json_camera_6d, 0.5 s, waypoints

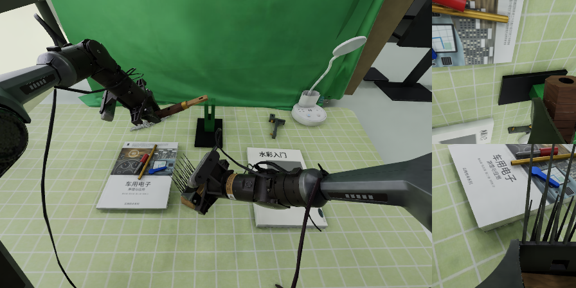R -58 103 510, -74 9 67, 42 -71 56, 73. L -180 -86 574, 37 41 83, -10 -87 47, 28. Camera 515, 4 -67 -74
{"right": {"position": [-0.058, 0.103, 0.510], "rotation": [-0.532, -0.694, -0.485, 0.420, -0.714, 0.560], "gripper": 0.073}, "left": {"position": [-0.180, -0.086, 0.574], "rotation": [-0.923, 0.260, 0.283, -0.101, -0.875, 0.473], "gripper": 0.028}}

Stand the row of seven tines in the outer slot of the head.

{"right": {"position": [-0.055, 0.110, 0.512], "rotation": [-0.538, -0.691, -0.482, 0.415, -0.715, 0.562], "gripper": 0.033}, "left": {"position": [-0.180, -0.086, 0.574], "rotation": [-0.923, 0.260, 0.283, -0.102, -0.875, 0.473], "gripper": 0.000}}
